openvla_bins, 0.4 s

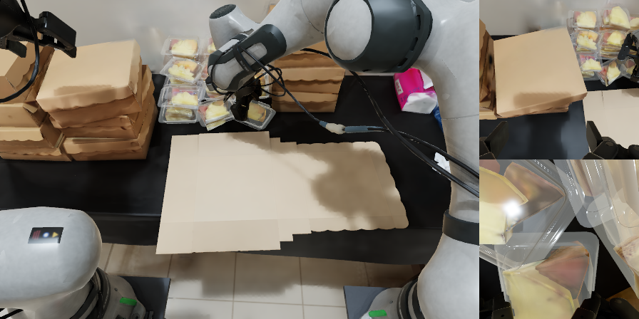R 39 -144 981, 23 59 78, 51 -75 42, 64. L -339 -190 539, 4 11 99, 100 3 -4, 89. Camera 724, -3 -59 -81

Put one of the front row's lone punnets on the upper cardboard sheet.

117 133 84 128 116 114 67 128 128 128 128 128 128 255
